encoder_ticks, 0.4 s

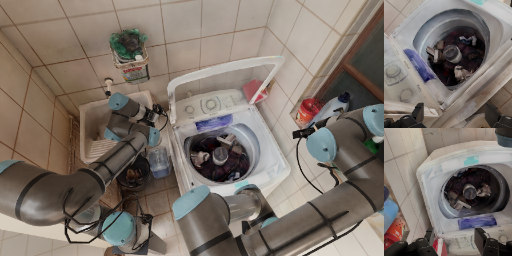R joints 27 -129 108 -77 -65 -69, 323 -395 1084, 43 7 -90, -15 99 1, 62. L joints 75 -91 122 -145 -112 -82, 508 202 866, 26 -45 -85, -83 34 -43, 87. Camera -105 14 1737, 56 2 -83, 4 -100 0
2360,577,3272,1171,1303,1261,62,2906,1012,3442,402,775,1109,87

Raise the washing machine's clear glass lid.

2360,577,3272,1171,1303,1261,62,3065,1225,3355,186,484,819,88
